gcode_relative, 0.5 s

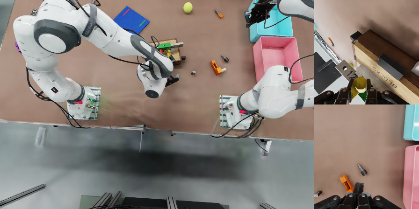R 396 -465 292, -1 1 -100, 0 -100 -1, 1. L 264 -42 128, 84 -26 -48, -18 69 -70, 22. Camera -246 9 1035, 22 1 -98, 6 -100 0

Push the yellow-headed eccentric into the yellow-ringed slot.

T1 G91 G1 X0.0 Y0.0 Z0.0 A0.0 B0.0 C0.0 S0.0
T2 G91 G1 X-0.6 Y0.1 Z-8.1 A0.0 B0.0 C0.0 S0.5
